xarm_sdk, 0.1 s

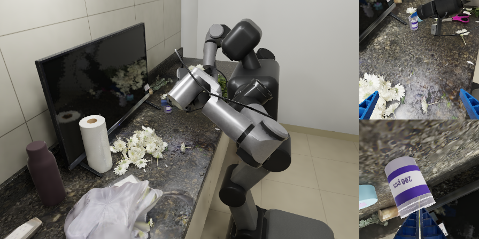R 467 -132 72, 83 -1 -56, 26 89 38, 1. L 248 241 261, 37 -73 -57, -89 -45 0, 101. Camera -63 1102 720, 30 -81 -50, -94 -34 0
right.set_servo_cartesian([466.7, -131.7, 72.0, 146.2, 47.2, 137.2])
right.set_gripper_position(11)
left.set_servo_cartesian([248.0, 240.7, 260.9, 179.7, -55.0, -62.7])
left.set_gripper_position(850)

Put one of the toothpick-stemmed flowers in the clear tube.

right.set_servo_cartesian([466.7, -131.7, 73.1, 146.3, 47.2, 137.3])
right.set_gripper_position(43)
left.set_servo_cartesian([248.0, 240.9, 260.8, 179.7, -55.0, -62.7])
